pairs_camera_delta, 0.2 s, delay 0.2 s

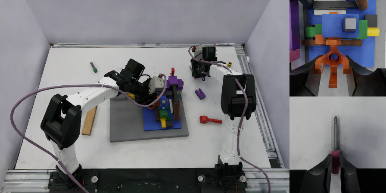R 271 -123 1163, -18 -15 97, 96 -23 14, 13. L 28 19 957, 72 31 62, 7 86 -51, 40. Camera 954, 0 -52 -86

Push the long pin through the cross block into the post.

R: position x=-3 y=-12 z=-40 rotation rx=-0.8 ry=-0.2 rz=+0.6 grip=-13 | L: position x=+0 y=+0 z=+0 rotation rx=+0.1 ry=-0.1 rz=+0.0 grip=-40
